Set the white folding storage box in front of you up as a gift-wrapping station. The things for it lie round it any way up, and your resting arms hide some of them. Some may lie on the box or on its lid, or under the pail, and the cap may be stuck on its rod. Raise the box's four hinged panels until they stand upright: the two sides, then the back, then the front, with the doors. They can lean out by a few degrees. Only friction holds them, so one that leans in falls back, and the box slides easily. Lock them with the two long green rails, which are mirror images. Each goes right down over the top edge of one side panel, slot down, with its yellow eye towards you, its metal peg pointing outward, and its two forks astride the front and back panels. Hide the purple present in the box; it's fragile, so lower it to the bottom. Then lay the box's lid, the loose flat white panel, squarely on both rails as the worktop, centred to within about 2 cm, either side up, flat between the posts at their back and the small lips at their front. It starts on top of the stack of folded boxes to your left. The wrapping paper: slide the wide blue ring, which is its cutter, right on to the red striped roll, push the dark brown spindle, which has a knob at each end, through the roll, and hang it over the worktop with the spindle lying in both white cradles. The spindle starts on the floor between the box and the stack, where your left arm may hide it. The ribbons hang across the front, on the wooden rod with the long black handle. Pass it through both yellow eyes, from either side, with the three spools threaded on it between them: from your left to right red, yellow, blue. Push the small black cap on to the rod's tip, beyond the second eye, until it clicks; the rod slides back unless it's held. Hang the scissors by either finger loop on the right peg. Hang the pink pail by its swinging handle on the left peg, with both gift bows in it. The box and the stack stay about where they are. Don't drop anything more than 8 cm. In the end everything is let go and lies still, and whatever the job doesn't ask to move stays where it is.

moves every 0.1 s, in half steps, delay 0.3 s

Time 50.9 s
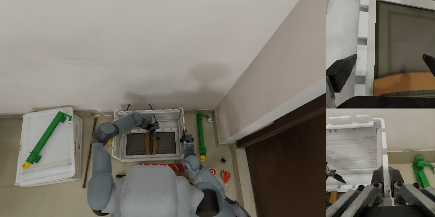C568 R545823338496553585600499505009e600771202 L501876342560579485506477403101e419750307

L500500500
L497496503
L507508497
hold
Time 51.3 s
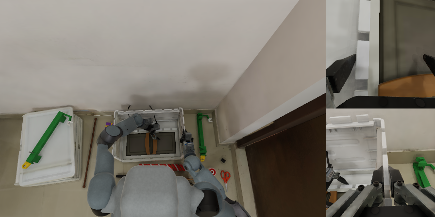C568 R545823338496553585600499505009e600771202 L500882343560579485506477403102e425756305

L497498503
L497498503
L497498503
hold
